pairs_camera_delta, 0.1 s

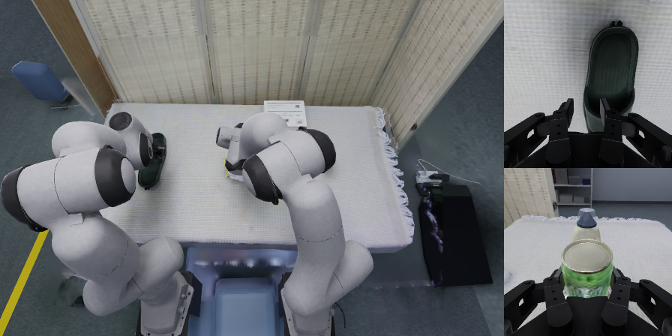R 171 -61 1203, 91 18 38, 4 86 -51, 53. L -400 -52 1184, -1 27 96, -100 2 -2, 36. Camera 1131, 1 -50 -87

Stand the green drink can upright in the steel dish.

R: position x=-1 y=+4 z=+14 rotation rx=+0.5 ry=-0.6 rz=+0.2 grip=-40 | L: position x=+0 y=+0 z=+0 grip=-1
